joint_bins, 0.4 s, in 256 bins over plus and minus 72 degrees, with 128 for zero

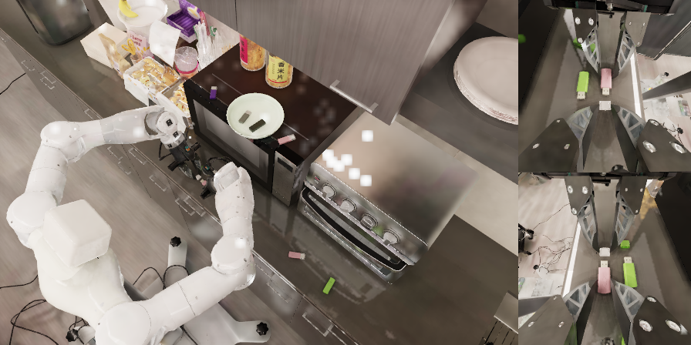R joints -2 -76 -18 -65 58 24 44, 479 115 12, -2 57 -82, 100 3 0, 19. L joints 13 -38 -2 -76 -31 18 -67, 477 177 16, 2 -51 -86, -100 -6 1, 18. Camera 123 -486 1242, 37 35 -86, 69 -72 0

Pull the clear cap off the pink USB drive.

128 128 128 128 128 128 128 0 128 129 128 129 128 126 127 0
